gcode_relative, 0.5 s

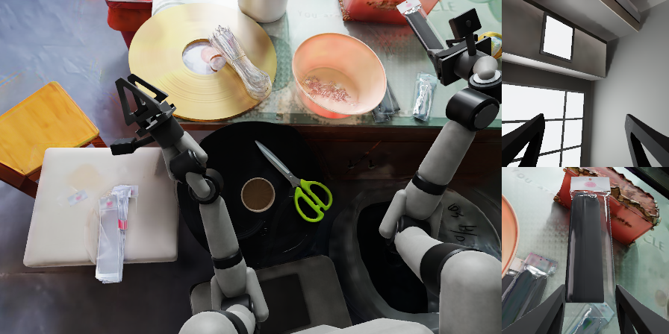R 554 -431 180, 85 -9 -51, 15 -90 41, 42. L 546 257 201, 71 46 53, -66 17 73, 68. Camera 150 173 719, 34 -18 -92, -22 -97 11

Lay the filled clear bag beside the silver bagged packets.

T1 G91 G1 X12.4 Y-21.8 Z-53.0 A13.3 B5.4 C-13.9 S28.8
T2 G91 G1 X0.0 Y0.0 Z0.0 A0.0 B0.0 C0.0 S68.0
